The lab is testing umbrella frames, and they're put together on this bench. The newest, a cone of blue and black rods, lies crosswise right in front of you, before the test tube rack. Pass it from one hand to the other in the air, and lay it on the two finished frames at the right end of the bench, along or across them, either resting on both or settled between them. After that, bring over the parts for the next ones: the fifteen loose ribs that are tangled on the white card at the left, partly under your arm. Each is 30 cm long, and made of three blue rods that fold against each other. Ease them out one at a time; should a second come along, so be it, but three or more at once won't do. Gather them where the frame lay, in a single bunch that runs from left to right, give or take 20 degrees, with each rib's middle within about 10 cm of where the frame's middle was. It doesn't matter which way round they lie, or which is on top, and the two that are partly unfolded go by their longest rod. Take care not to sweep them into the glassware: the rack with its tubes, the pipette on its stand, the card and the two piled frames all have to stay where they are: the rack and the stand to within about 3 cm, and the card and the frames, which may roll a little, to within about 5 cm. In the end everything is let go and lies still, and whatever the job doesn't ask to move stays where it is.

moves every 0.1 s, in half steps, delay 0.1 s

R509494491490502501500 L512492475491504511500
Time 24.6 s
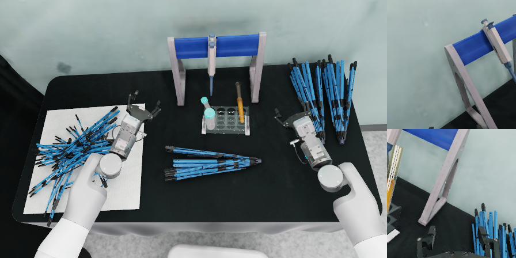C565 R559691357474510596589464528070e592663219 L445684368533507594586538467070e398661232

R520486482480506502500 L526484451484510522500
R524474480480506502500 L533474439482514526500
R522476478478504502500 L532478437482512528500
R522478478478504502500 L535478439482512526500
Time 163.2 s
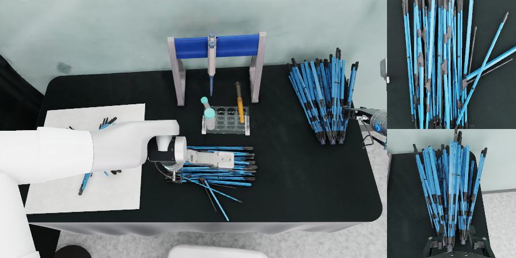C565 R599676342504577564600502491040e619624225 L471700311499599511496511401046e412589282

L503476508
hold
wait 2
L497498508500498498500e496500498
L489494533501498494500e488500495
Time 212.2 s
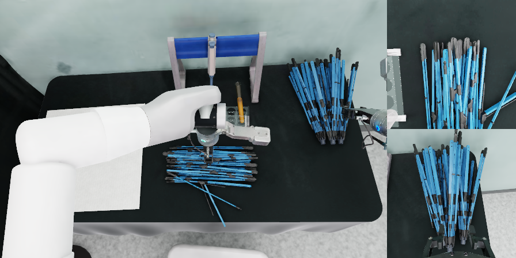C565 R599676342504577564600502491040e619624225 L494701320499600497495497400025e437593287

L500520498
L500510500500500500514
L500504500500500500510
L500500502500500500508
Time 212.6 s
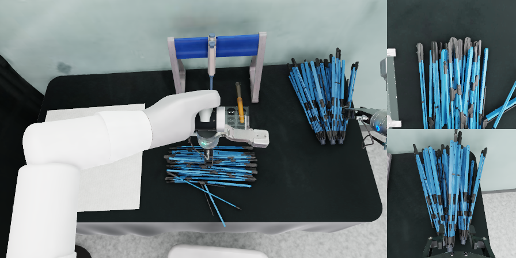C565 R599676342504577564600502491040e619624225 L494703320500600497495497400034e437595288

hold
hold
hold
L500486500
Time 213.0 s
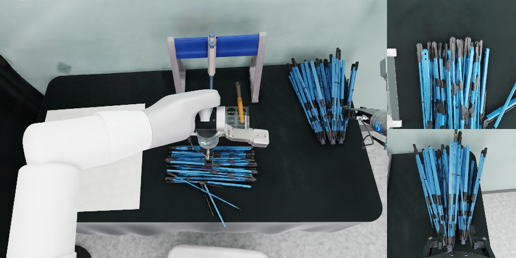C565 R599676342504577564600502491040e619624225 L494703320500600497495497400034e437595288

L500470498
L492444501502500500535
L486426501502500500535
L468426503502498502524
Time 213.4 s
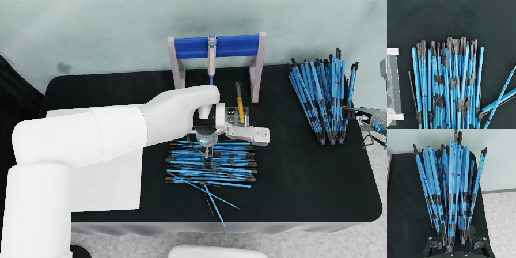C565 R599676342504577564600502491040e619624225 L493696319499600496495496400054e434590287

L454434500504498504507
L446438499
L446436499502500504500
L442438499504500504500
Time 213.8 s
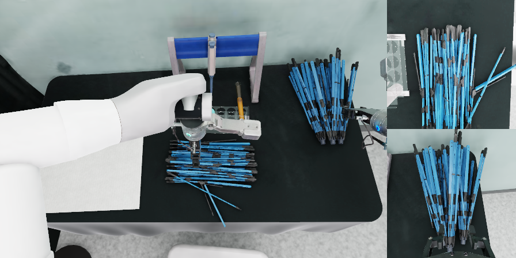C565 R599676342504577564600502491040e619624225 L484683318497600498495498400069e427580283

L440440497504500504500
L462464499
L488486503
hold
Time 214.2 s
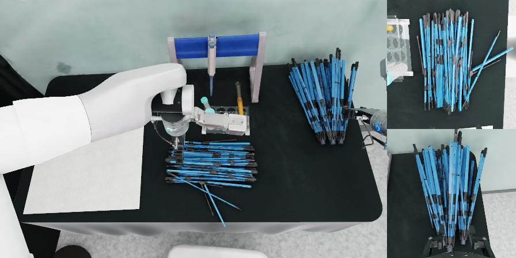C565 R599676342504577564600502491040e619624225 L475674318495600500495500400069e420573279

hold
hold
hold
hold
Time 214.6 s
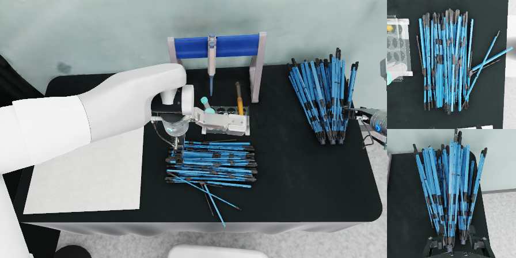C565 R599676342504577564600502491040e619624225 L475674318495600500495500400069e420572279

hold
hold
hold
hold
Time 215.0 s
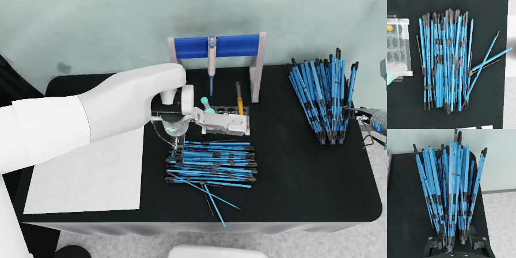C565 R599676342504577564600502491040e619624225 L475674318495600500495500400069e420572279

hold
hold
hold
hold
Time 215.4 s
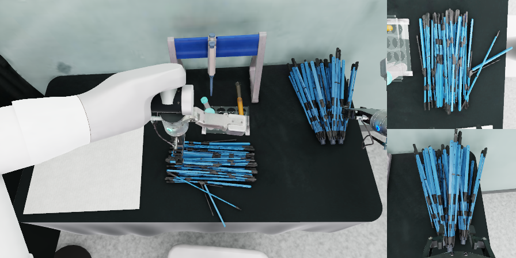C565 R599676342504577564600502491040e619624225 L475674318495600500495500400069e420572279

done
